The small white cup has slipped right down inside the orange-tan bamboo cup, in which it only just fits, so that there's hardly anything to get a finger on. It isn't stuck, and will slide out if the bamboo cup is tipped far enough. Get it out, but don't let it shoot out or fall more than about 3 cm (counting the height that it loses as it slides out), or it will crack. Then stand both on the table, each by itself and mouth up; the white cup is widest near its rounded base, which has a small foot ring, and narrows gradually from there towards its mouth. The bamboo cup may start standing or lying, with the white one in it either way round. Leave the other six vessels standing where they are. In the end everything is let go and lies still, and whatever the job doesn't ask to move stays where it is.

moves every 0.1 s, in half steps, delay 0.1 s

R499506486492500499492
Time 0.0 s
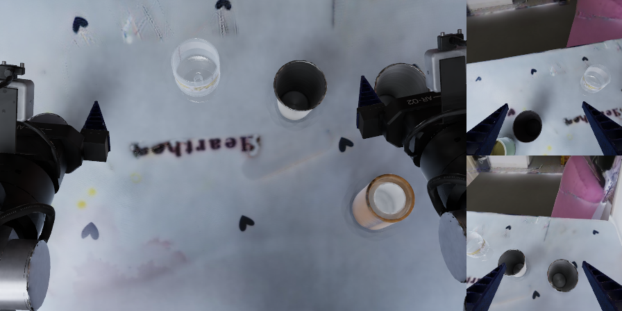C577 R553695323482556581598501521104e570693218 L443698315506559581600502491104e439694208

R498510474484502501492
R497514454470502500475e541486543
R498524436456502499479e552478560
R497528432454500497469
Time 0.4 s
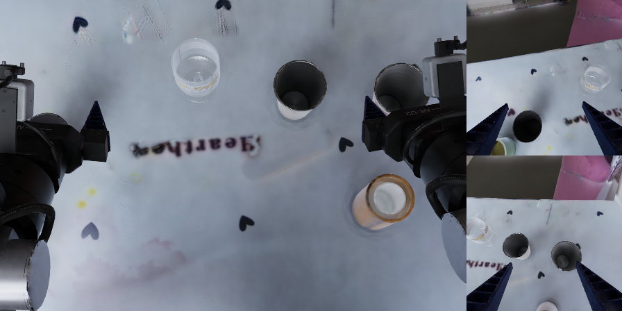C577 R553699314483570569598506518082e576690224 L443698315506559581600502491104e439694208

R495530431454502499478
R505542432452502493468e640398562
R503546434452500493478e582416554
R500552442452500497468
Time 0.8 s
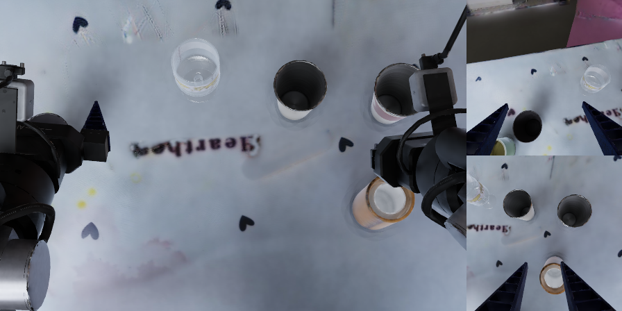C577 R551707299484590541598511514041e599676236 L443698315506559581600502491104e439694208

R500556448452502499478
R499562458454504499487e502474534
R500562470456504497500e494478536
R501550486474502496500
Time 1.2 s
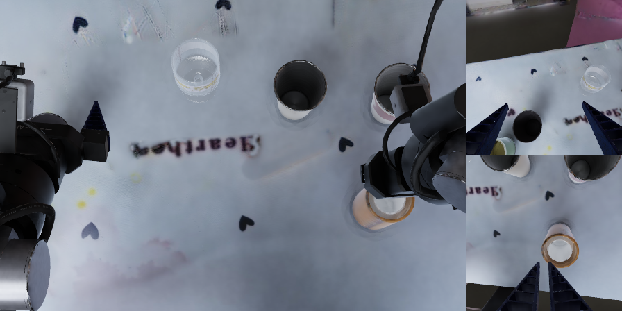C577 R551719288485599507599514508013e602669243 L443698315506559581600502491104e439694208

R500536498490502499500
R498518498e508490503
R500506498e510488505
hold
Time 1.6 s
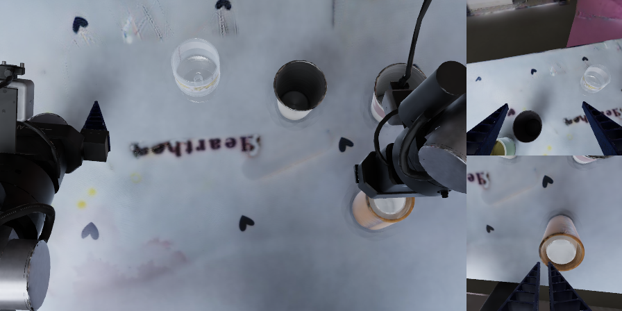C577 R551725287486599499599514506013e602668246 L443698315506559581600502491104e439694208

hold
hold
R502514500
R502528498
R504532494
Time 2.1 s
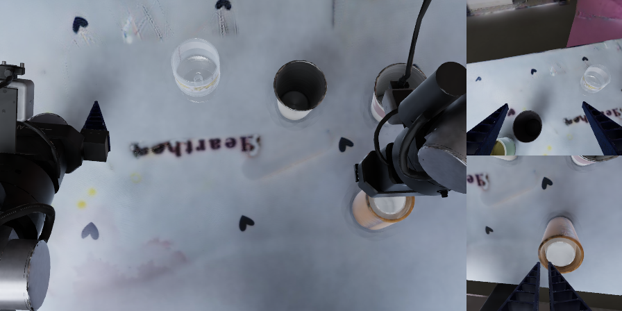C577 R551726287486599500599514506013e602667246 L443698315506559581600502491104e439694208

R500530494e518480503
R500528496e520472507
R506524498
R500518498
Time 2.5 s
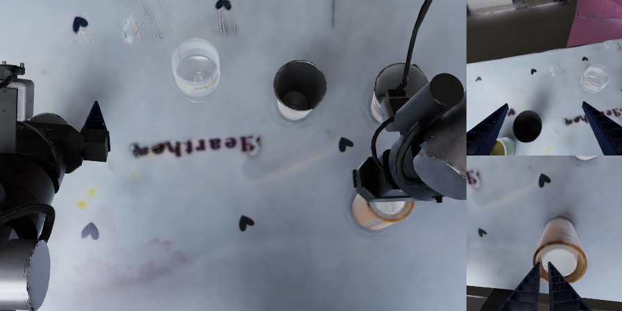C577 R551732287486599499599514506013e605665245 L443698315506559581600502491104e439694208

R500516500
R496510498500500500495e505486508
R494504498500500500495e507482511
R498498500500498498491
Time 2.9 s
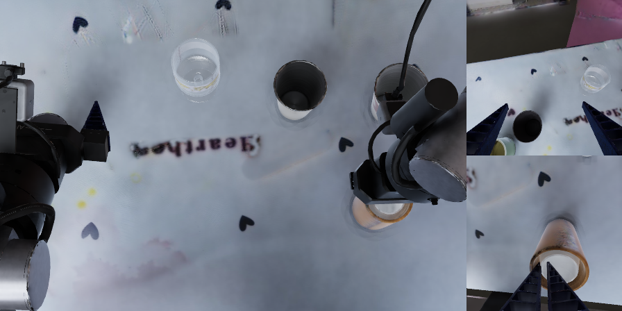C577 R551735286486599499599514506008e605664246 L443698315506559581600502491104e439694208

R494498500500498500494
R496500500
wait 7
R498492500
R500486500
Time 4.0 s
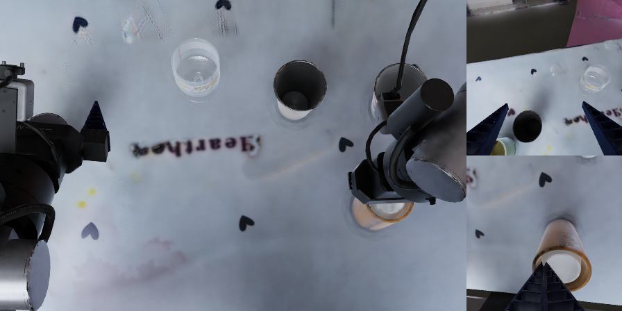C577 R550735286486599499599514506003e605663247 L443698315506559581600502491104e439694208

R502470502
R504458502
R502450504e515462517
R502450504e517454519
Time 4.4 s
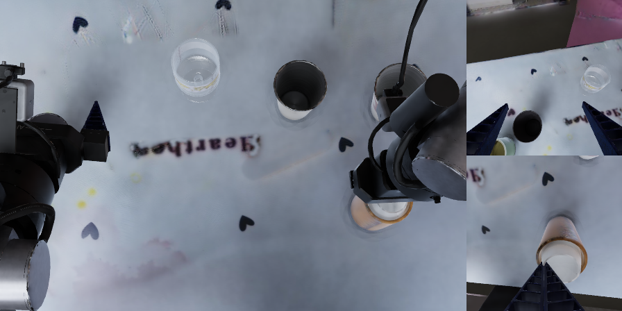C577 R550728286486599499599514506003e606660248 L443698315506559581600502491104e439694208

R504450504
R504452502
R504450504
R502448504e511454517
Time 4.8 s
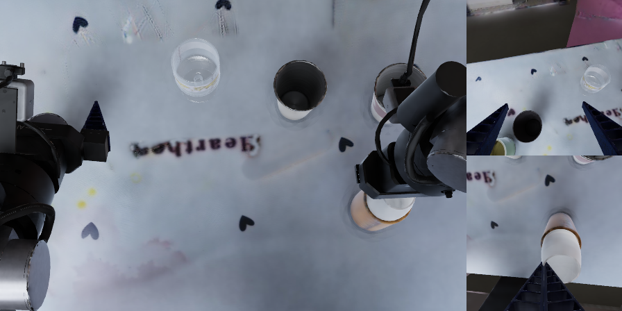C577 R550718286486599499599514507003e609653251 L443698315506559581600502491104e439694208

R502448504e513446517
R506450504
R504458502
R502464504
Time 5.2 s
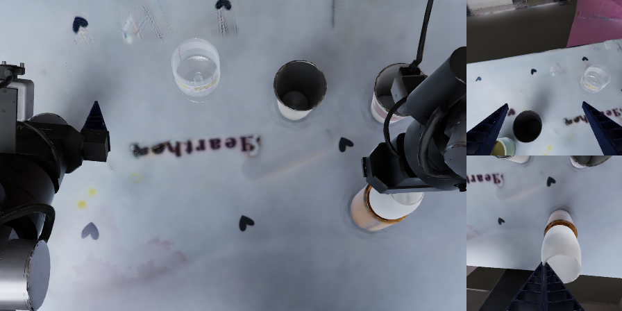C577 R550708286486599499599514507003e610645254 L443698315506559581600502491104e439694208

R502480504e506470506
R504494504e506474502
R506500500
hold
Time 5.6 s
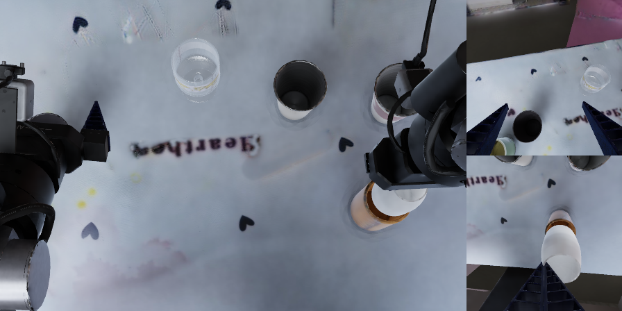C577 R550705286486599499599514507003e611641255 L443698315506559581600502491104e439694208

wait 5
R484498503
R468498504
R437498508
R415496510e440496554
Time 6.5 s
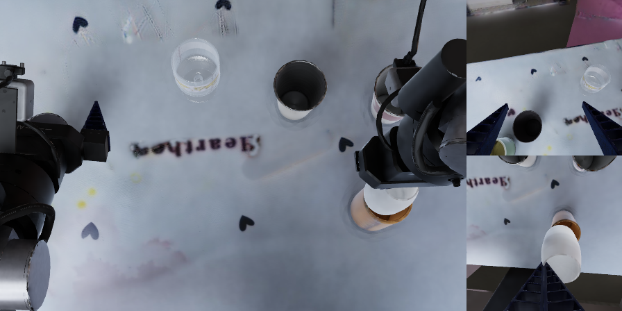C577 R545704287486599499599514506003e607642258 L443698315506559581600502491104e439694208

R405498509e432490557
R407502512
R427538509
R448568504
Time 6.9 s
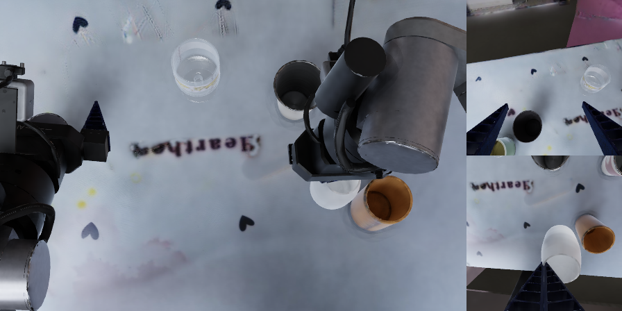C577 R527705289486599500599514506003e594643267 L443698315506559581600502491104e439694208

R476590498
R492596495e491538489
R502596494e495538486
R500588494
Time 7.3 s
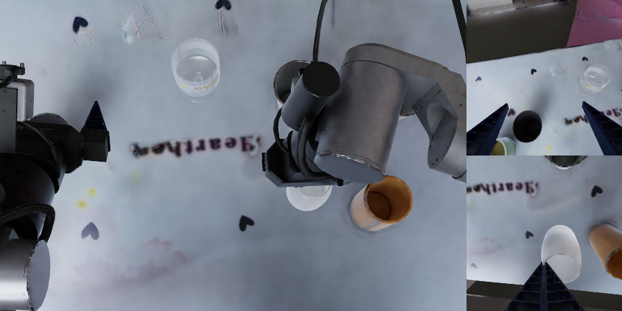C577 R522723290486599500599514507003e589650268 L443698315506559581600502491104e439694208

R500566496
R502546496
R500532498
R500526496
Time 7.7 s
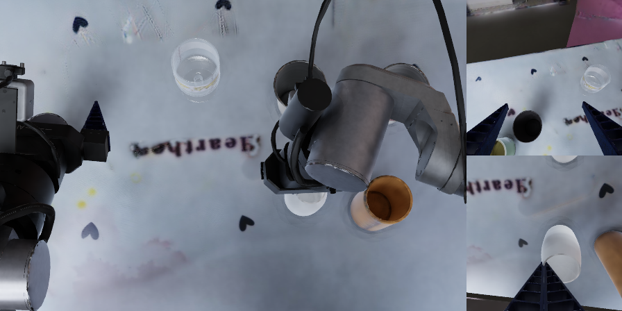C577 R522735290486599500599514506003e588656266 L443698315506559581600502491104e439694208

R498516498
R498510498
R498506498
R500504498
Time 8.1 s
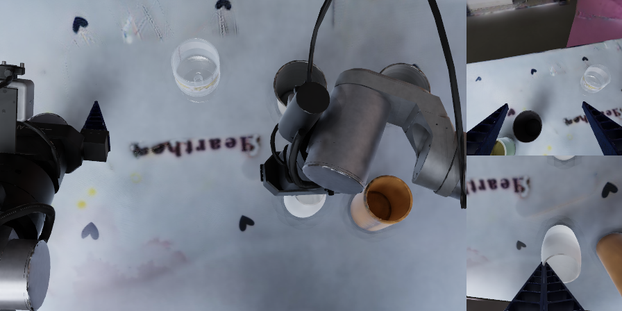C577 R522738290486599500599514506003e587657265 L443698315506559581600502491104e439694208

hold
hold
R500502498500500500514
R500502498500500500512
R502488498500500500511
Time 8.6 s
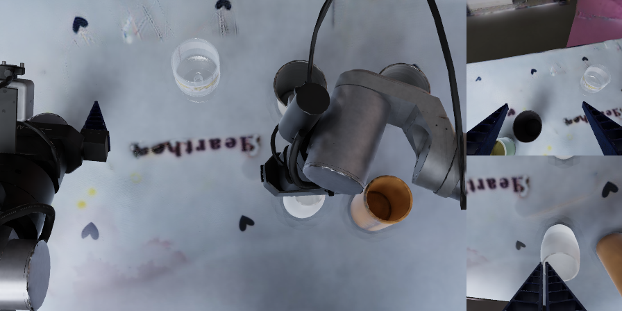C577 R522738290486599500599514506009e587657265 L443698315506559581600502491104e439694208

R504474500
R508454505500500500522
R508444505500500500520
R508444505502500500528
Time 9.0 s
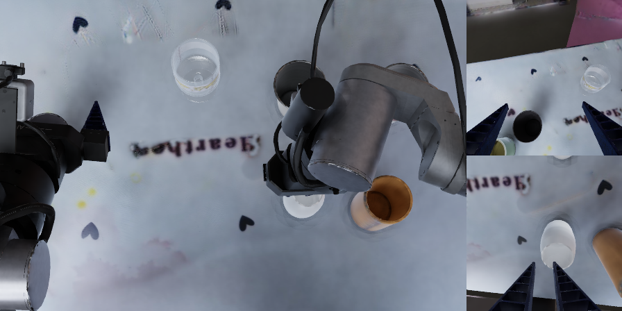C577 R523732289486599499599514506030e589655266 L443698315506559581600502491104e439694208

R508448503502500500519
R506462502500500500515
R504474504500500500507
R504488502
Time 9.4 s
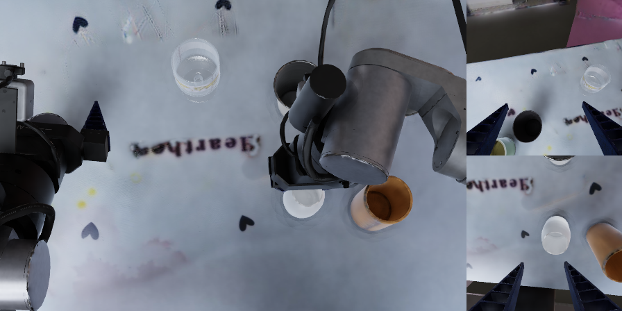C577 R524723289486599499599514507057e591651267 L443698315506559581600502491104e439694208

R502496502
hold
hold
hold
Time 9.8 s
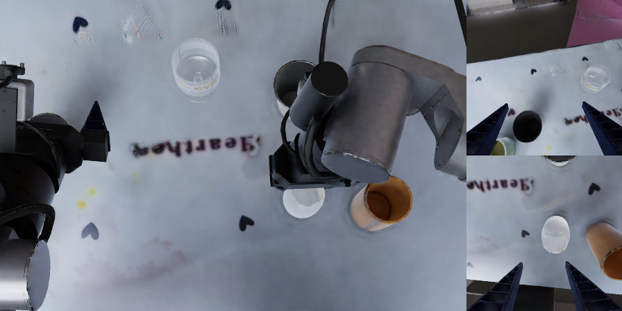C577 R524722289486599499599514507059e591650267 L443698315506559581600502491104e439694208

hold
hold
hold
hold
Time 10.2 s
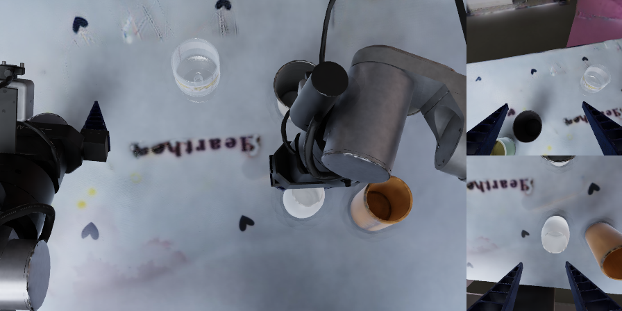C577 R524722289486599499599514507059e591650267 L443698315506559581600502491104e439694208

hold
hold
hold
hold
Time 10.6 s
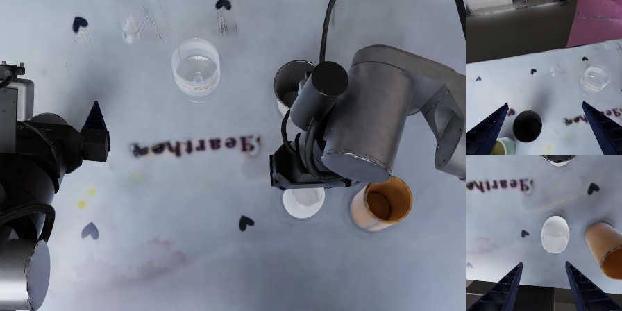C577 R524722289486599499599514506059e591650267 L443698315506559581600502491104e439694208

hold
hold
hold
hold
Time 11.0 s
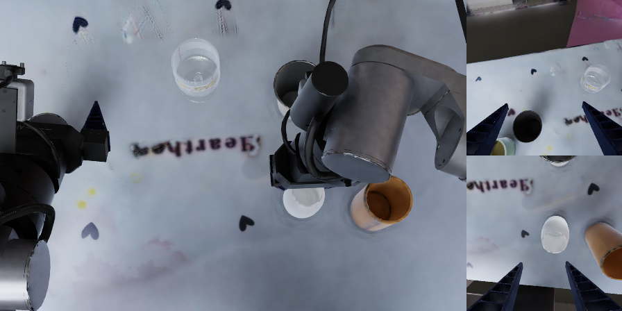C577 R524722289486599499599514506059e591650267 L443698315506559581600502491104e439694208

done
